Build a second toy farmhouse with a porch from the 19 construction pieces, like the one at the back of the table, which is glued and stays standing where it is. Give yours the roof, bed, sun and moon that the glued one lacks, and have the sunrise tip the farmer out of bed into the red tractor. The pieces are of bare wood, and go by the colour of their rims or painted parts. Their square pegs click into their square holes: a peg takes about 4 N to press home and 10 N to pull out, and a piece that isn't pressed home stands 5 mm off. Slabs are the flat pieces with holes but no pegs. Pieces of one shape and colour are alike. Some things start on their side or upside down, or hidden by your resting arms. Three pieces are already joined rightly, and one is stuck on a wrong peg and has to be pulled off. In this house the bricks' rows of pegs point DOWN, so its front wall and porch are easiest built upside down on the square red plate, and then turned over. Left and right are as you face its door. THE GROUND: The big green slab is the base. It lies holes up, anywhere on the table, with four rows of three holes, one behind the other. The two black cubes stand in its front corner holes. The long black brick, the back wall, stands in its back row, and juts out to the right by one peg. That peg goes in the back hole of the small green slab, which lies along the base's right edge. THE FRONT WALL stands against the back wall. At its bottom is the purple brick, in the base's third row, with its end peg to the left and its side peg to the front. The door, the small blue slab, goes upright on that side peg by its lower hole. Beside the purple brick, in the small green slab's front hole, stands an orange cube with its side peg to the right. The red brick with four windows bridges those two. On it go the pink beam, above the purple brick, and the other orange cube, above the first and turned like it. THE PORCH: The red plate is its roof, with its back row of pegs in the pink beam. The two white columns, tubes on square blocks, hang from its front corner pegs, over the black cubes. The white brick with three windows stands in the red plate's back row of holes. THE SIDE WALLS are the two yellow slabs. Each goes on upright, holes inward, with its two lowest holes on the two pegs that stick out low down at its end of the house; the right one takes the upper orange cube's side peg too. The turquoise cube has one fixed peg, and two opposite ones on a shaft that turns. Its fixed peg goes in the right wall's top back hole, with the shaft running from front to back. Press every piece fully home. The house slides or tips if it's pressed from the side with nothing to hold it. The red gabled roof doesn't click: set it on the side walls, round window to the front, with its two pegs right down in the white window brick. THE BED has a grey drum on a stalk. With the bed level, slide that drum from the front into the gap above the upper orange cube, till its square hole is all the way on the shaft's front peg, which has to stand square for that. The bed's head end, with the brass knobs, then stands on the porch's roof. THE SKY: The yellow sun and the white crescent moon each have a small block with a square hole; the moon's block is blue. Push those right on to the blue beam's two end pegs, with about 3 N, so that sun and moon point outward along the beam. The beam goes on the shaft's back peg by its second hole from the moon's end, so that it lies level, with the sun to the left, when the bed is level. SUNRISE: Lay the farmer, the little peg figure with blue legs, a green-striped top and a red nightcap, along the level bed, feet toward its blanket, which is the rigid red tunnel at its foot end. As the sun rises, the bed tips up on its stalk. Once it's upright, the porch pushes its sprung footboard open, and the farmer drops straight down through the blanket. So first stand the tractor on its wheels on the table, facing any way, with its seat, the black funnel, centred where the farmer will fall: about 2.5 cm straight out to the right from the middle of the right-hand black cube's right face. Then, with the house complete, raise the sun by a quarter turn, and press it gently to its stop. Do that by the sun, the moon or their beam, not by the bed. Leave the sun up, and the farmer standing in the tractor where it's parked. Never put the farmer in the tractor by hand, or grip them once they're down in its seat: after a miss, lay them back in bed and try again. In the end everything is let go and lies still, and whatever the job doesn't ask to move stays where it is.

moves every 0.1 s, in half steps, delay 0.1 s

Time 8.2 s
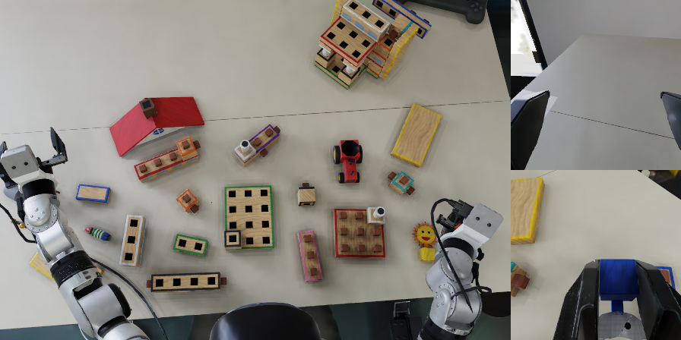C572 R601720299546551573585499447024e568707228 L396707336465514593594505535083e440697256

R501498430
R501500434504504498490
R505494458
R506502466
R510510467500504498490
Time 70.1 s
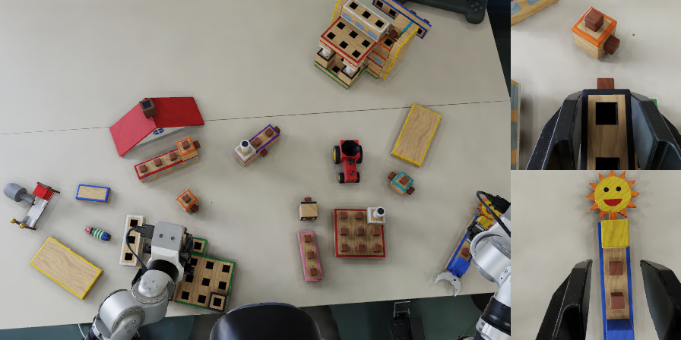C572 R609723293530586542579502438036e584689236 L467727294514569571598501479031e436702227

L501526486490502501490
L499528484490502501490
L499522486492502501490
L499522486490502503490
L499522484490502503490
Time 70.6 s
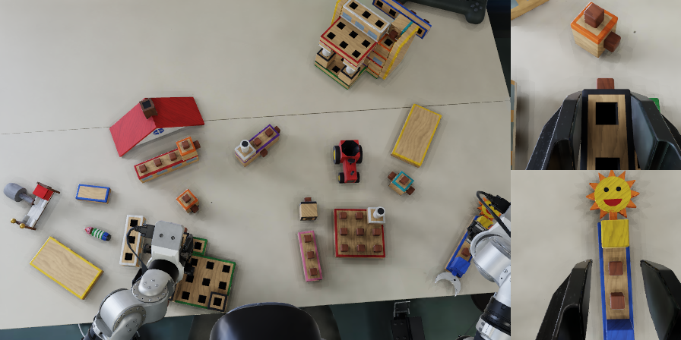C572 R609723293530586542579502438036e584689236 L467728294515569571598501479031e435701227

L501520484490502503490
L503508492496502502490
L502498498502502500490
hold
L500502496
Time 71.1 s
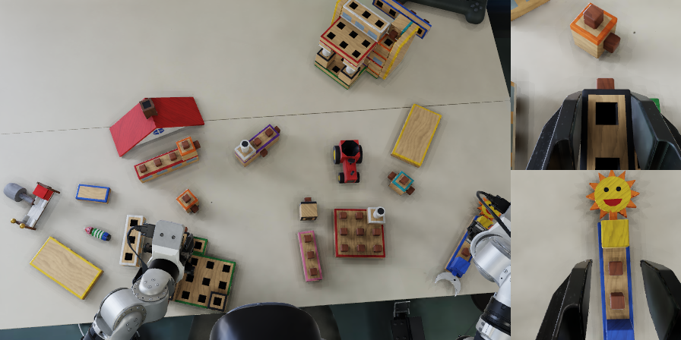C572 R609723293530586542579502438036e584689236 L467728294515569571598501478031e435701227

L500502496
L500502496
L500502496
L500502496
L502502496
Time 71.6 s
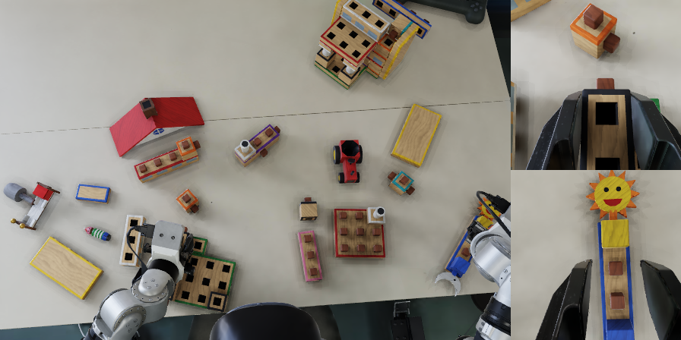C572 R609723293530586542579502438036e584689236 L467728294515569571598501479031e435701227

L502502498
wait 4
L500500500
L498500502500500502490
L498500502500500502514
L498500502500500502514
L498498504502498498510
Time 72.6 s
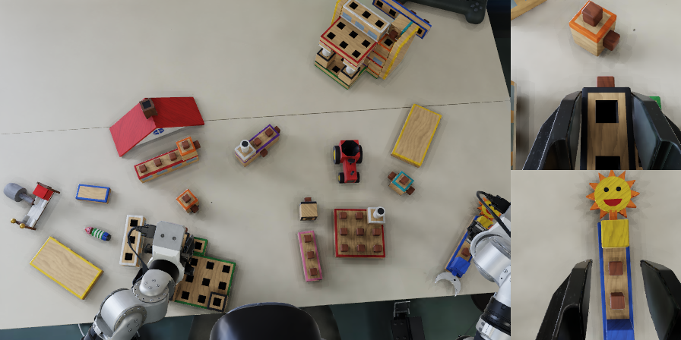C572 R609723293530586542579502438036e584689236 L467729293515570570597502478038e435701227

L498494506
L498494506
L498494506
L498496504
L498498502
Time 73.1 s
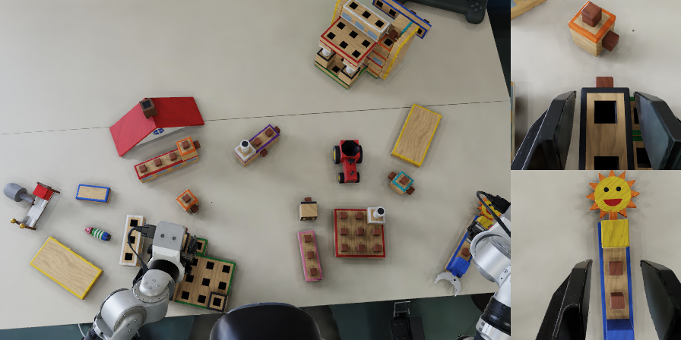C572 R609723293530586542579502438036e584689236 L467729294515569571598501478043e435701227

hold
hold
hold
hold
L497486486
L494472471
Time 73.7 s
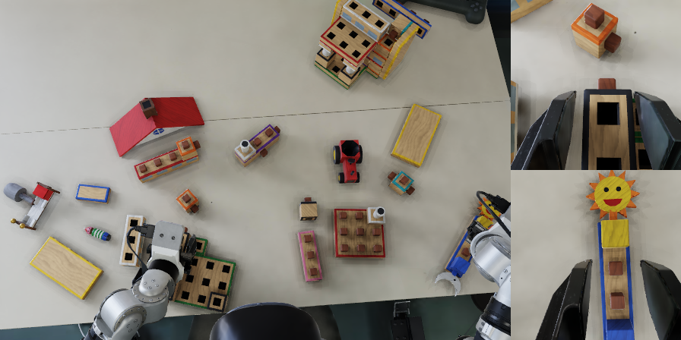C572 R609723293530586542579502438036e584689236 L466728294514569572598502480043e435700226

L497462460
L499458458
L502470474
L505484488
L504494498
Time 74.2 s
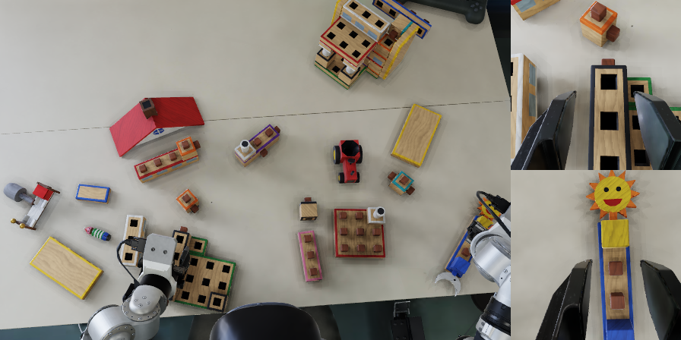C572 R609723293530586542579502438036e584689236 L465722287514569572598502479043e432696222

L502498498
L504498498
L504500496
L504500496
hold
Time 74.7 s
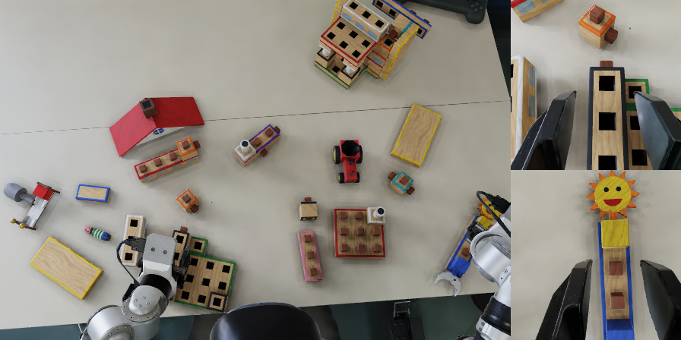C572 R609723293530586542579502438036e584689236 L465721287514568572598502479043e432696222

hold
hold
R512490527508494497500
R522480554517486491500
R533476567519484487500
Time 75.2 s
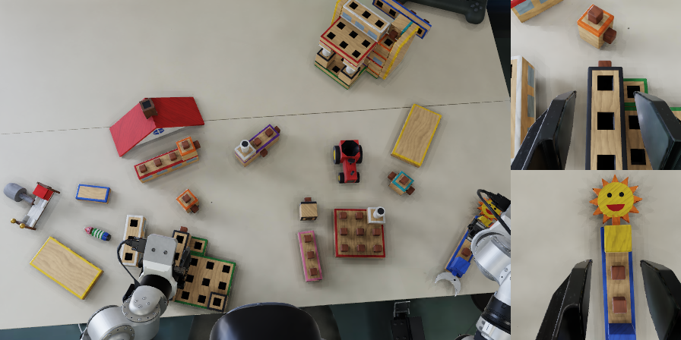C572 R610721297530583547581504442036e584688238 L465721287515568572598502479043e432696222

R529474566519484485515
R521468570523480484515
R512474557519482487509
R503466562521480484500
R495456572525476484500
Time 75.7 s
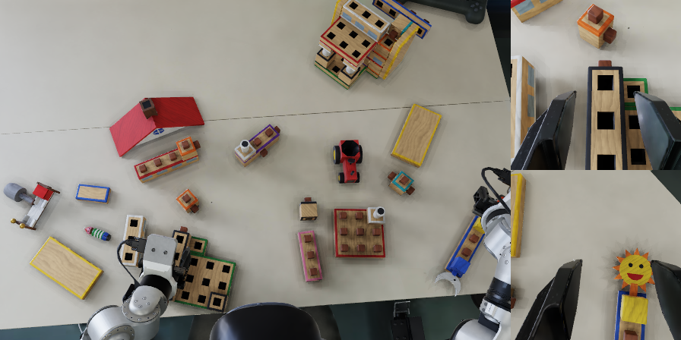C572 R613716310529573562588505453051e585685243 L465721287514568572598502479043e432696222

R482446577530470480500
R476444574530468480500
R465446568528466480500
R457442567528464478500
R450442558526464478500
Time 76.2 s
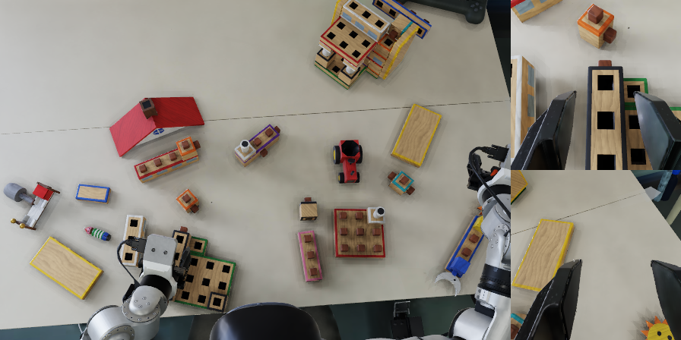C572 R607705326519553583597501477052e585683247 L465721287514568572598502479043e432696222

R442440554526462478500
R436444547524462480500
R433446543524464480500
R454460529517476485500
R450460524517474485500
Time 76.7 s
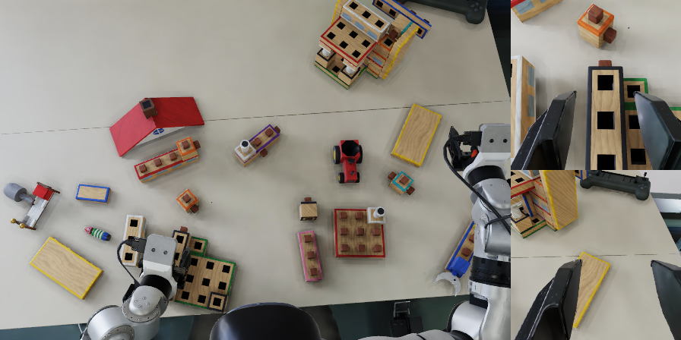C572 R595696335504539592600490500052e584682250 L465721287514568572598502479043e432696222

R440458524517470483500
R450462520515476485500
R445464516515474485500
R437462515517470483500
R447466514515474485500
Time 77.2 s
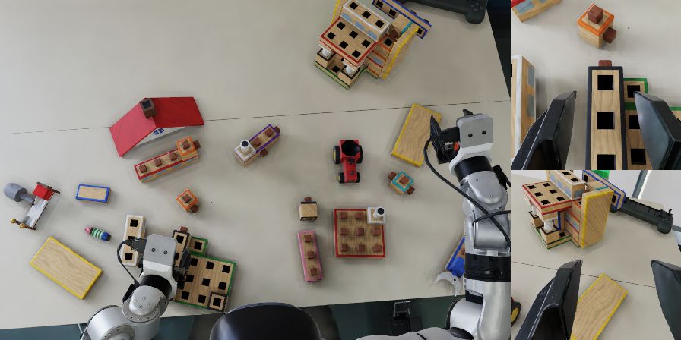C572 R584691339489531595596480518052e584682251 L465721287514568572598502479043e432696222

R443468510515474485500
R433468507515470483500
R443470506515476485500
R440472504515474485500
R430472501515470483500
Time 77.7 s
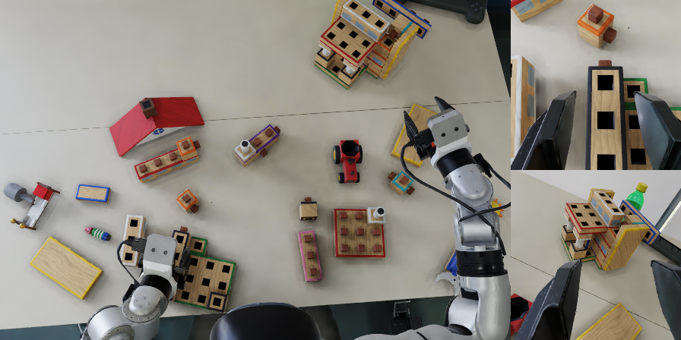C572 R571686340471524593587467536052e583682253 L465721287514568572598502479043e432696222

R444476500513474487500
R440480496511472485500
R430480493513468481500
R442480496511476485500
R440484492513474483500
